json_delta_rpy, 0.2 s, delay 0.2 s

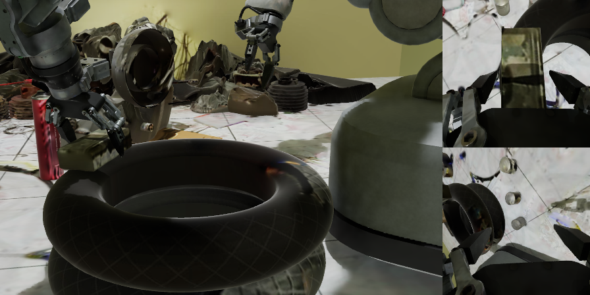R 288 -13 237, -2 53 -85, 4 -84 -53, 101. L 334 444 195, 7 -46 -88, -99 -14 0, 85. Camera -277 1074 475, 49 -82 -31, -86 -51 0

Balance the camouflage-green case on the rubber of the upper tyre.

{"left": {"position": {"x": -0.8, "y": 4.4, "z": 9.2}, "grip": 0.85}}
